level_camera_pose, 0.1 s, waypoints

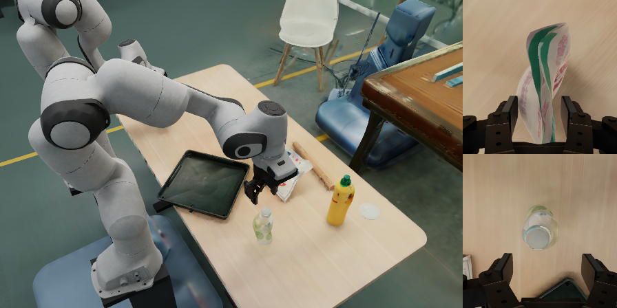R 96 884 745, 0 100 0, -84 0 -54, 62. L -325 1008 1369, 24 97 7, -29 14 -95, 39. Camera 1121, 0 69 72, 100 0 0
R524721436500600500416500446062 L419752592524597507471514405039

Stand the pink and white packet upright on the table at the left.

L420754592523597506471513405000
